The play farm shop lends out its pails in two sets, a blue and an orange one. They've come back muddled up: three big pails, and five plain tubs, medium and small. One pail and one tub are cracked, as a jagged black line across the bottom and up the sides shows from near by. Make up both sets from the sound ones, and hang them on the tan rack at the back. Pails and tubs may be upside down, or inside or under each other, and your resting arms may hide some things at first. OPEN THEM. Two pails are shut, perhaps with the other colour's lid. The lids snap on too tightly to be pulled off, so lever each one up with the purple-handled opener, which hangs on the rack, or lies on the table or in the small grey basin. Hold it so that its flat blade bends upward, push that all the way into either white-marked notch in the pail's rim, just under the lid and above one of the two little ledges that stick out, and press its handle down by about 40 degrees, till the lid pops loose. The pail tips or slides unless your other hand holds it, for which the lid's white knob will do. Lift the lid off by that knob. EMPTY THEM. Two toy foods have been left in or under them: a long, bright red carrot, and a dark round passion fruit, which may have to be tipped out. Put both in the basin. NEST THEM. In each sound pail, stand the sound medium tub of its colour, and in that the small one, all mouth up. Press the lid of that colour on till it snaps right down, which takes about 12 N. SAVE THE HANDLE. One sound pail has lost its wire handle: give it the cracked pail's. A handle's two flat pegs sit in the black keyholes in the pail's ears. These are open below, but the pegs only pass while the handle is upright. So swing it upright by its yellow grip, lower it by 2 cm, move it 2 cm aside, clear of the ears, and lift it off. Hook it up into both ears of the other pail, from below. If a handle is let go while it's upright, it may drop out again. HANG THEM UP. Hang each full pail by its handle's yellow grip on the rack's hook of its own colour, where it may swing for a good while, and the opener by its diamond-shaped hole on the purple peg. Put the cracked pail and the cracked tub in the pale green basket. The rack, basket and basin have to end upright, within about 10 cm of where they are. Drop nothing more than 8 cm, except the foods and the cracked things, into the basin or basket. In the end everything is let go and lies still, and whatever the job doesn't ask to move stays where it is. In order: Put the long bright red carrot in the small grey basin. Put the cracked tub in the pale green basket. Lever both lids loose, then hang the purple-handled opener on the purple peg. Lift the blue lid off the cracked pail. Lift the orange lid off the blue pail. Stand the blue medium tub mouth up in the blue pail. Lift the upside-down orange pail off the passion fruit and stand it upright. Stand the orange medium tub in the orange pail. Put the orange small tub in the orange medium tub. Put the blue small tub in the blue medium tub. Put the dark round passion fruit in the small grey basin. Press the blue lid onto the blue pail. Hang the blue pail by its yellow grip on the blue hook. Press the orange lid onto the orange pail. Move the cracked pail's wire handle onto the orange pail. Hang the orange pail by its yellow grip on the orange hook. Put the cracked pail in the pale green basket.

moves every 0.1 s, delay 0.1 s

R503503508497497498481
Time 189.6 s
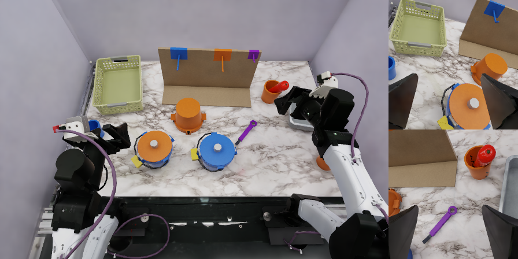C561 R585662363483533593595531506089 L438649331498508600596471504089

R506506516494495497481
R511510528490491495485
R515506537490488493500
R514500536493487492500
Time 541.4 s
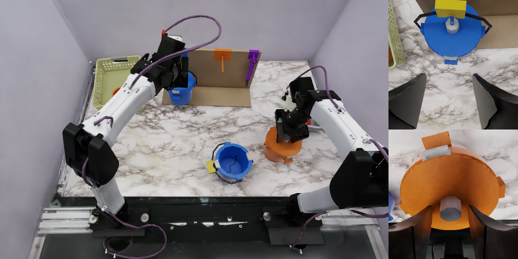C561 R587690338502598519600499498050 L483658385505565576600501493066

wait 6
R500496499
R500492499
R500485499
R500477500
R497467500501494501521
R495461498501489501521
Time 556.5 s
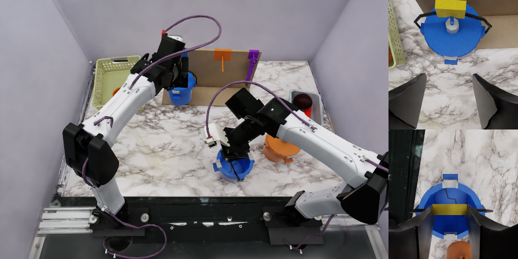C561 R527673317445582487478501598044 L483658385505565576600501493066

R509496497496499510490
R510497494495499511490
R510501492494498512490
R509502492493498512490
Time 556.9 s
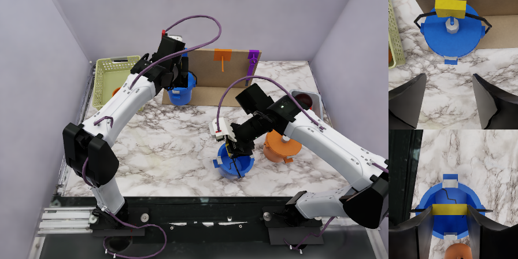C561 R530671319438577488479499598044 L483658385505565576600501493066

R508502493493497512490
R506501493494497512490
R506501492494497513490
R507501490493497513490
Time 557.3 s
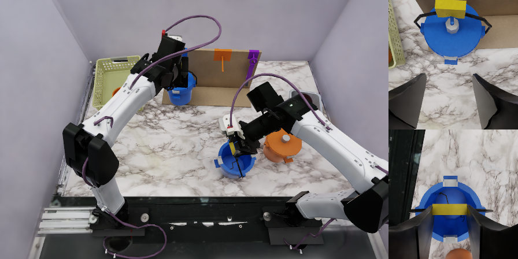C561 R533671320430570486480499598044 L483658385505565576600501493066

R507501490493497514490
R507500491493497514490
R507501489492497514490
R507501487492497514490
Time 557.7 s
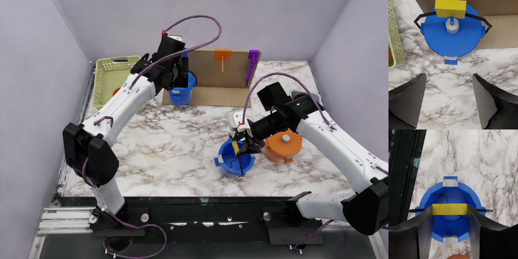C561 R536670322422561486480497598044 L483658385505565576600501493066

R506503486491497514490
R505505485491497513490
R503507484491497510490
R500510485492497507490
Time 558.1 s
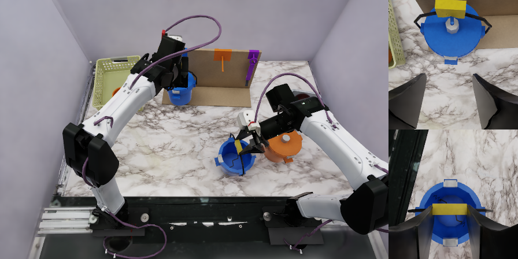C561 R538670322417553485480496598044 L483658385505565576600501493066

R499510485491497505490
R499512486491498503490
R500513487491499503490
R500514487490500502490
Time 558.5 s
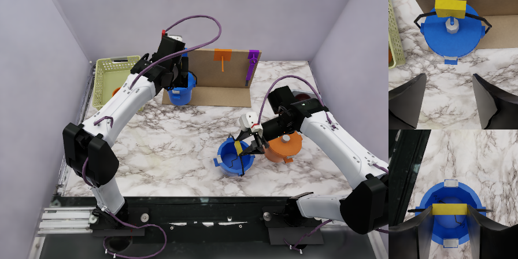C561 R537671322416552484477494597044 L483658385505565576600501493066

R500514487490500502490
R500513487490500502490
R501512487490500502490
R501510487490500501490
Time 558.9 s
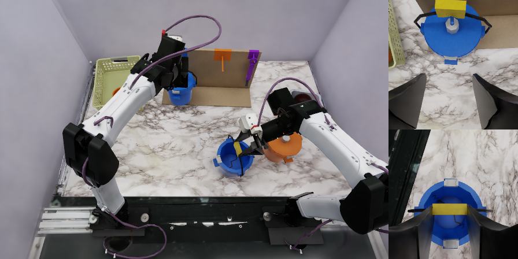C561 R537673322416551483477494597044 L483658385505565576600501493066

R501509487490500501490
R501509487490500501490
R501509487490500501490
R501508488490500501490
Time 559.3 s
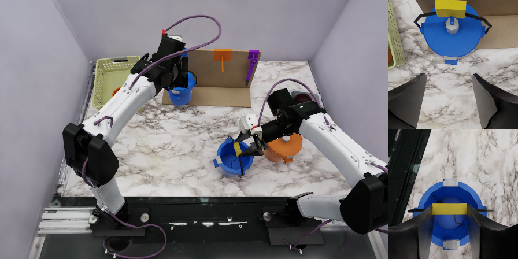C561 R537674321415550483477494597044 L483658385505565576600501493066

R501506491492500500490
R501504493493501500490
R501502495495501499490
R502501496497501499490
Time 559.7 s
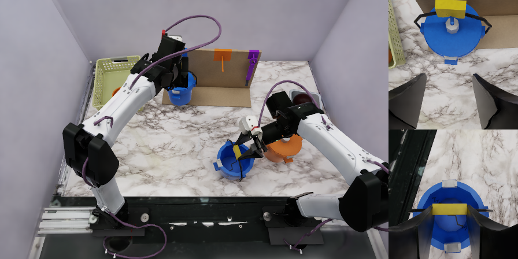C561 R537675319414548480477500597044 L483658385505565576600501493066

R501500498
hold
hold
hold
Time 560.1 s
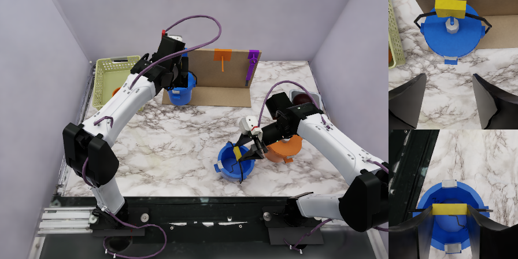C561 R537675318415548479477502597044 L483658385505565576600501493066

hold
hold
hold
hold
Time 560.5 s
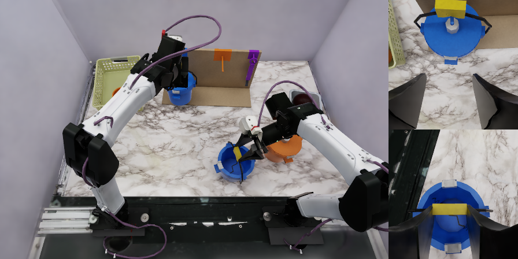C561 R537675318415548479478503597044 L483658385505565576600501493066

R500500501502498500490
R500500501502497500490
R499501500502495500490
R497502500502493499490
R493501500502494500490
R489499500502495500490
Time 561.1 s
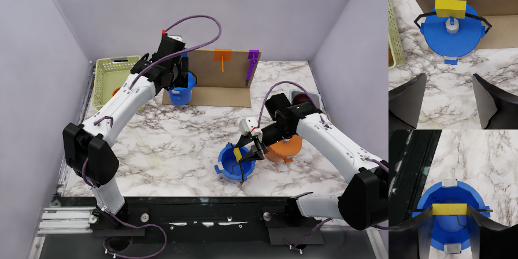C561 R537676318415548476475503597044 L483658385505565576600501493066

R486498499503496500490
R484498499503497500490
R485491501
R487485502
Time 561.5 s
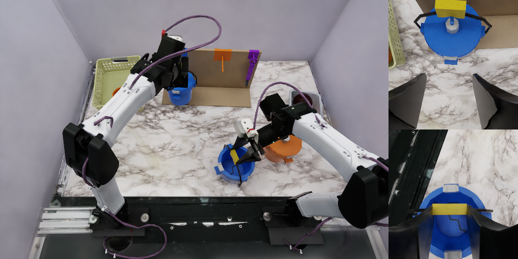C561 R534676315416548472471505596044 L483658385505565576600501493066

R491473505504501500490
R493462508505501501490
R497454510506502500490
R500454507505503499490
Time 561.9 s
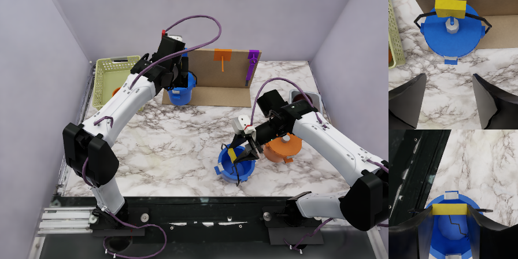C561 R531668317416547474472503596044 L483658385505565576600501493066

R511462509504510496490
R521470512503517493490
R530475517503522491490
R535476523503526490490
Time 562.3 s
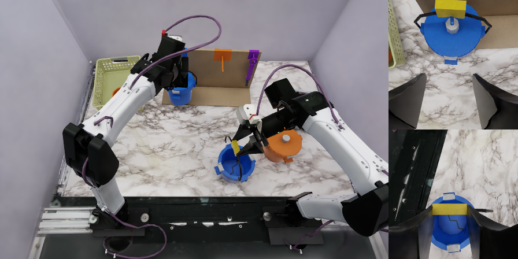C561 R535658318415550484484504599044 L483658385505565576600501493066

R536477524503527491490
R537479524503527491490
R538480522503528492490
R539479522504528492490
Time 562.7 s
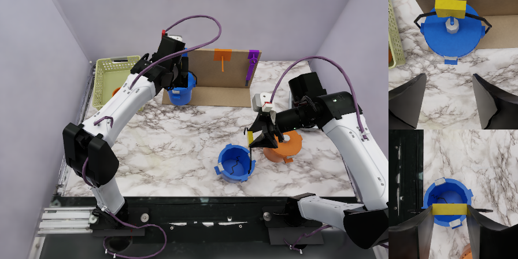C561 R546653323417555506510505599044 L483658385505565576600501493066

R540480522504528493490
R541480522504528494490
R541483521504528495490
R542484520504528495490
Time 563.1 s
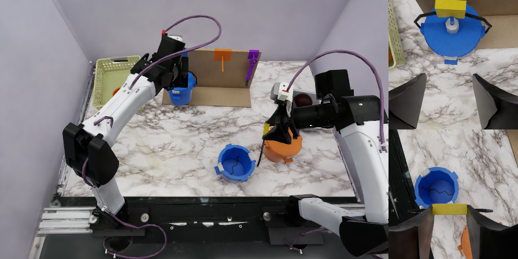C561 R558648327424558528537504593044 L483658385505565576600501493066

R542486519505528495490
R542486519506528496490
R542490519507528496490
R543493520508528497490
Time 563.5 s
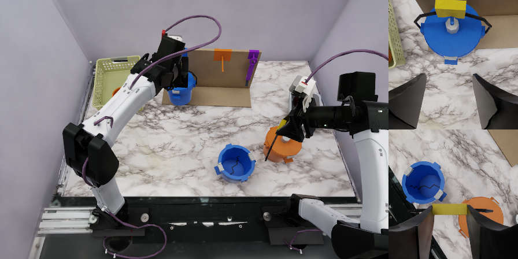C561 R569646329435560547561505579044 L483658385505565576600501493066

R542501520508528497490
R541509520507528498490
R537516519507528498490
R535518518509528498490
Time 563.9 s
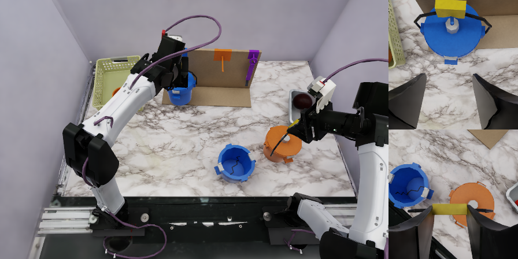C561 R578650330449558563580505560044 L483658385505565576600501493066

R530518517510528498490
R528516516511527498490
R523505518511520497490
R521503518510519497490
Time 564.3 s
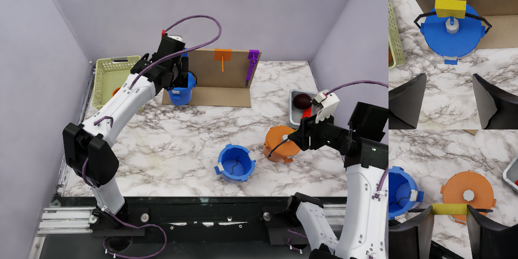C561 R582658329461556573590506543044 L483658385505565576600501493066

R520501518510517496490
R518503516509515496490
R516502514508513496490
R514497515509511496490
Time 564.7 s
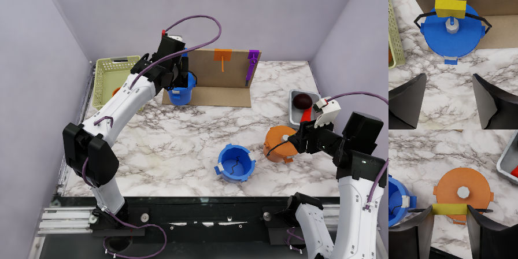C561 R585664329472555579595507529044 L483658385505565576600501493066

R513495515509509495490
R512496515508508495490
R512495515508507495490
R511496515507506495490
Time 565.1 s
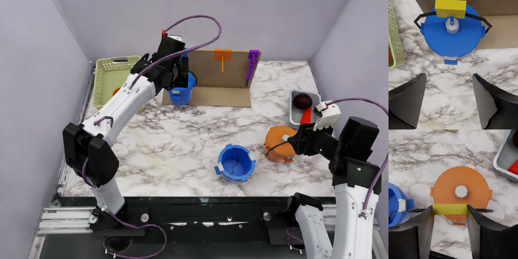C561 R585665329476553581597506525044 L483658385505565576600501493066

R511496514508505495490
R510495513507504495490
R510496512506503495490
R510496512505503495490
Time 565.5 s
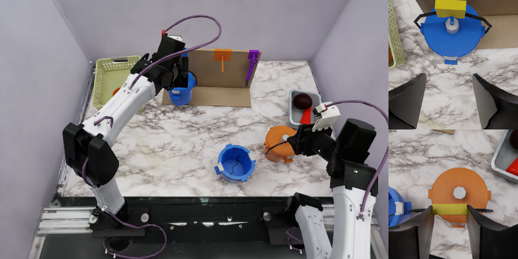C561 R586666330477551583597505523044 L483658385505565576600501493066

R510496512505503495490
R509496511505503495490
R509496511504503495490
R509496510504503495490
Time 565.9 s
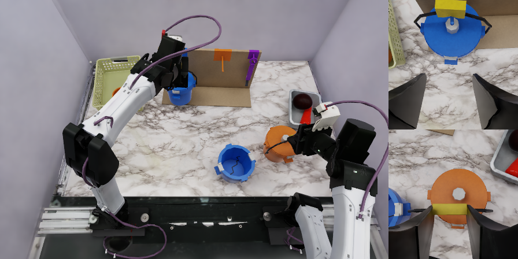C561 R586666330477550583597505523044 L483658385505565576600501493066

R509496510504503496490
R509495510504503496490
R507495508504502497490
R505493507504501497490
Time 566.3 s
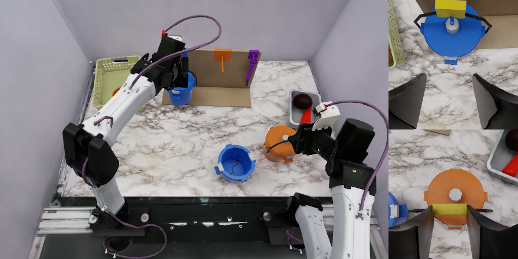C561 R588667332481550584598503521044 L483658385505565576600501493066

R502494504503500498490
R500495502
R499497500
R499498500
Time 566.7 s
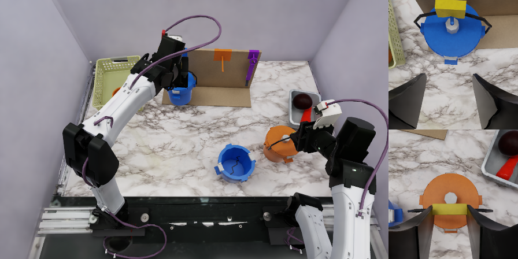C561 R588665333482548586598501520044 L483658385505565576600501493066

R499498499
R499498499
R499498499
R499498499
R499498499
R499498499
R499498499
R499498499
R499498499
R499498500
hold
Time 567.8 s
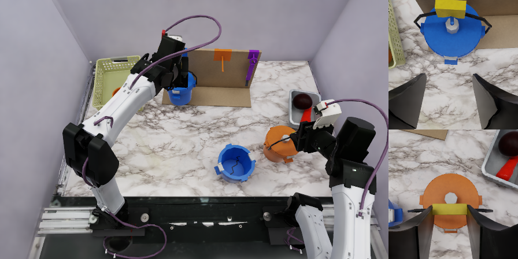C561 R588665333482548586598500521044 L483658385505565576600501493066

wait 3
R500503499
R501505498
R502511497
R502516496500501501490
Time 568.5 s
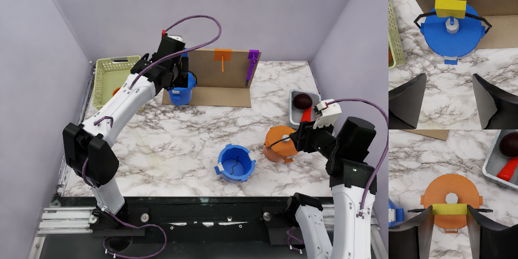C561 R588665333481548586598500522044 L483658385505565576600501493066

R502524497
R501529498
R501522501
R502519502
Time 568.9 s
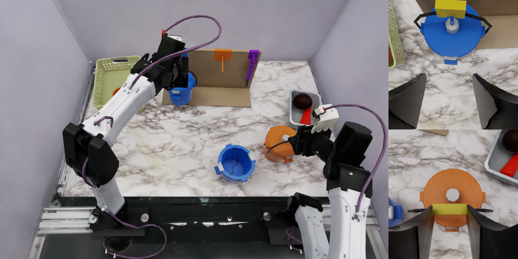C561 R588670331481549585598501521044 L483658385505565576600501493066

R502515503
R502517503
R502515502
R501513505
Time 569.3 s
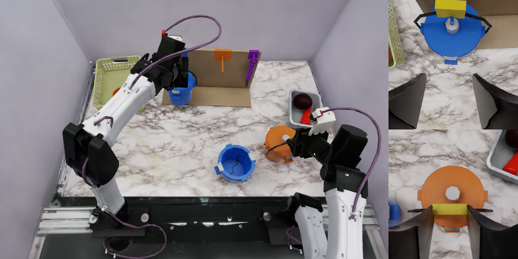C561 R588674331481549585598502521044 L483658385505565576600501493066

R501510508
R501510509
R501510508
R501510508
